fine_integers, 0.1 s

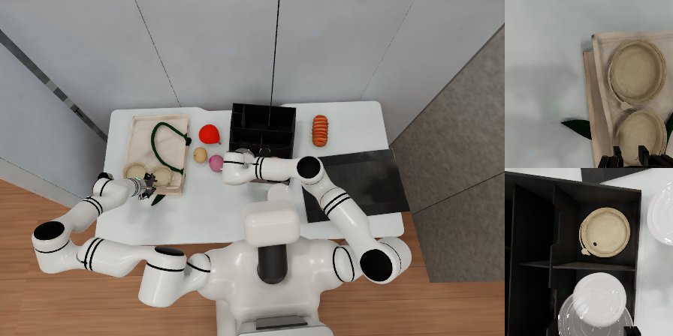R 365 76 136, 29 -1 -96, -96 7 -29, 3. L 332 405 116, 34 -7 -94, 92 -19 34, 25. Camera -40 37 1278, 34 0 -94, -4 -100 -1
36547,7567,13575,-19940,21342,-3041,311,33236,40528,11647,22111,18018,3161,2456

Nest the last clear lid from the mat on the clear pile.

37374,7130,10758,-19877,20924,-3188,0,32955,40321,9493,22110,18030,3114,2792
